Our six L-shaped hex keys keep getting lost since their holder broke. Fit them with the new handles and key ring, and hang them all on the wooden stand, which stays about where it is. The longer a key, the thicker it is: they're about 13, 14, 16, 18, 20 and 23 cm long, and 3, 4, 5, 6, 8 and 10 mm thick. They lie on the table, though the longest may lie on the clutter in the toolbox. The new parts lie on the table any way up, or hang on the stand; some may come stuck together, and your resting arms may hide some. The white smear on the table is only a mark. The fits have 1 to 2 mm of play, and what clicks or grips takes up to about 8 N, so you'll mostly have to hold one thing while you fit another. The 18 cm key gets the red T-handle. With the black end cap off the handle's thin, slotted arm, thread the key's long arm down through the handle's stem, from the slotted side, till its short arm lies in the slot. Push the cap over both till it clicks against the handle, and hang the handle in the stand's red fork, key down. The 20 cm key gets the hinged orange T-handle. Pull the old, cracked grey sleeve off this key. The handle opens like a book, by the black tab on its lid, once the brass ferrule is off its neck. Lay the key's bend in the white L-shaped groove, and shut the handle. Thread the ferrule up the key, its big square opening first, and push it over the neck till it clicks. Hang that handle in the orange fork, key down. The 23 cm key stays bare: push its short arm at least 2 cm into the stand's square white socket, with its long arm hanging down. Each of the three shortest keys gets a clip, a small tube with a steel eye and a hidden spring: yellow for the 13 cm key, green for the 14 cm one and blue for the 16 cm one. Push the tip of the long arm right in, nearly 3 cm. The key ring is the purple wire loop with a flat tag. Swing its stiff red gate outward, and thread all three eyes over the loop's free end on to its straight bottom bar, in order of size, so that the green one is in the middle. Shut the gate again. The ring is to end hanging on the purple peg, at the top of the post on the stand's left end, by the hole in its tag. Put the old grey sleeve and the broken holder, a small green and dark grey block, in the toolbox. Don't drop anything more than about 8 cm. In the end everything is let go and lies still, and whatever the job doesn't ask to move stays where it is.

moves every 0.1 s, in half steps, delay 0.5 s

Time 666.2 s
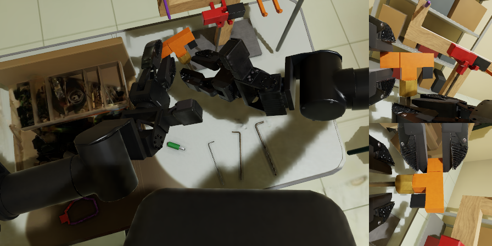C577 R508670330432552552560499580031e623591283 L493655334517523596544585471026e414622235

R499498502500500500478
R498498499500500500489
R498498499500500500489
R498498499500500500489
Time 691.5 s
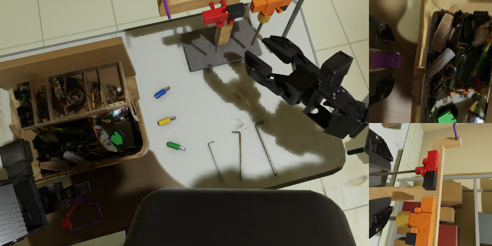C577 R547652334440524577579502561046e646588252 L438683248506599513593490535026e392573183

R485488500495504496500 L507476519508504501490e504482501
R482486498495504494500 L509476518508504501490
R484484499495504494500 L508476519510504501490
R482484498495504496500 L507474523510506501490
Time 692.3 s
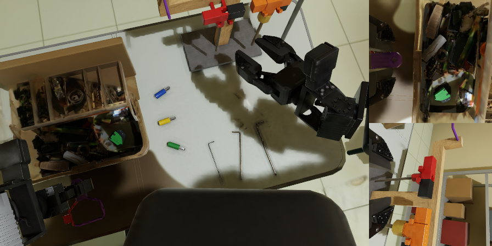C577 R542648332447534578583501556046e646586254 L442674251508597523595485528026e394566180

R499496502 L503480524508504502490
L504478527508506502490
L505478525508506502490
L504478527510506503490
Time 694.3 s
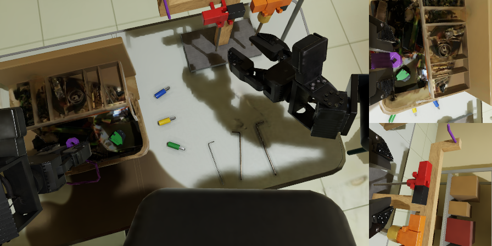C577 R538645332451540578585500553046e644586257 L444655273504588547599490509026e393568182

L507480530509504505490
L505482529509504505490
L506484527510504503490
L507486525510502503490
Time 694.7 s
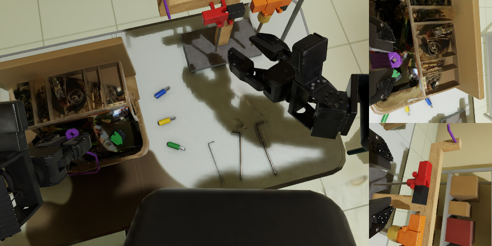C577 R538645332451540578585500553046e644586257 L445652278503585552600493506026e392570183

L510486526510502503490
L516484528510502503490
L516484530511502504490
L516484530512504502490
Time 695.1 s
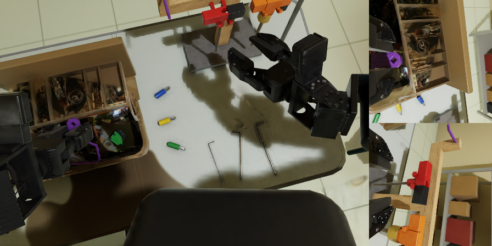C577 R538645332451540578585500553046e644586257 L446649283502582557600495503026e391574186

L514486528510502501490
L513486525510502503490
L512488523508502502490
L514488521510500503490
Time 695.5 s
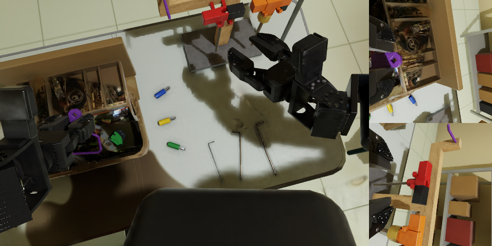C577 R538645332451540578585500553046e644586257 L447647288500579562600498502026e391578189

L517490524510500501490
L524492522510502501490
L522494522510500501490
L524494522510500501490
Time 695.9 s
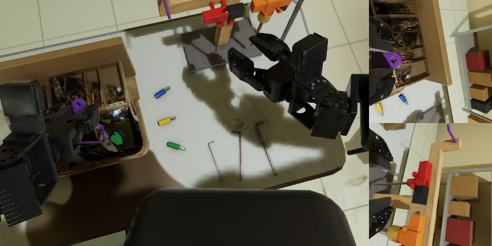C577 R538645332451540578585500553046e644586257 L450645293500575567600500501026e390583193

L524494522508500501490
L524492522510500501490
L517494518508500502490
L520496515508500501490e510542520
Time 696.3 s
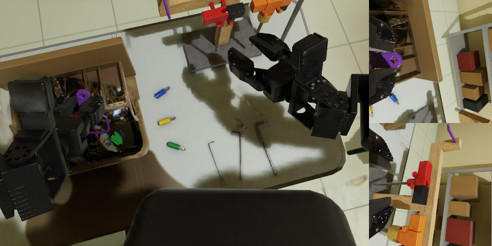C577 R538645332451540578585500553046e644586257 L453643298498569572600502501026e391588197

L524496518510498501490e514548523
L526496519508498501490
L527496519508498501490
L525494521510498501490
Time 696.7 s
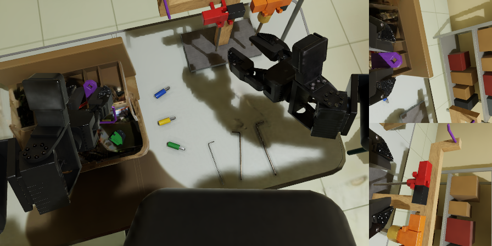C577 R538645332451540578585500553046e644586257 L456641302496564576600504502026e392595202

L528496517510500501490
L528498517510498501490
L521500513506498500490
L524498512506500500490
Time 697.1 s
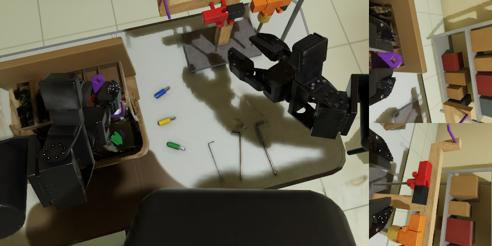C577 R538645332451540578585500553046e644586257 L461640306494559580600505504026e394603207

L522494516510498501490
L529496515511498499490
L529498515511498499490
L527496515510498501490
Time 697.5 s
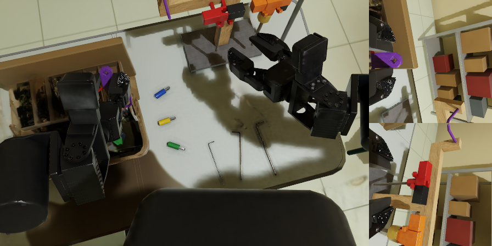C577 R538645332451540578585500553046e644586257 L465639309492553584600506506026e398611212

L527496515508498501490
L527496515508498501490
L527496515511498499490e532540510
L527496513511498499490e536542507
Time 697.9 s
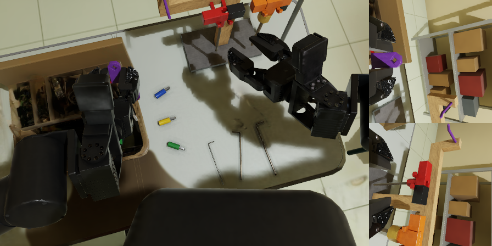C577 R538645332451540578585500553046e644586257 L469638312490547588600506508026e402617216

L528496511511496499490
L527492513510496501490
L530496512510498501490
L529494514513498500490
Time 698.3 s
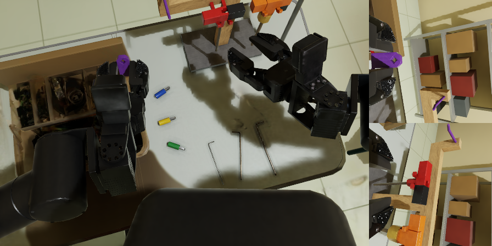C577 R538645332451540578585500553046e644586257 L474637315488540591599506510026e407623219

L522496509509498499490e537536497
L523498507506498500490e542540494
L524494512509496499490
L527492513511496499490
